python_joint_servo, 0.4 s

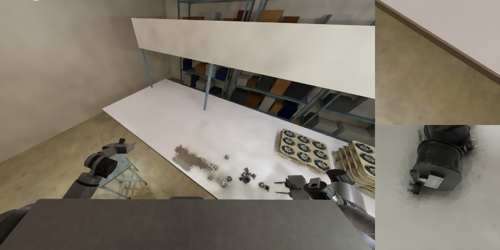R joints 126 -64 146 34 13 -96 56, 266 -622 73, 23 56 -80, 93 -37 0, 56. L joints -82 -88 111 -116 18 62 -22, 508 421 244, 75 -1 -66, -1 -100 1, 78. Torso joints 140. Base. Camera 80 -1 890, 69 0 -72, 0 -100 1
right.servo_j([2.207, -1.116, 2.550, 0.596, 0.233, -1.682, 0.976])
right.gripper.move(0.056)
left.servo_j([-1.430, -1.539, 1.944, -2.027, 0.320, 1.080, -0.390])
left.gripper.move(0.078)
torso.move(0.140)
base.move(0.000, 0.000, 0.000)

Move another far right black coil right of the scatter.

right.servo_j([2.183, -1.145, 2.570, 0.638, 0.231, -1.665, 1.004])
right.gripper.move(0.047)
left.gripper.move(0.077)
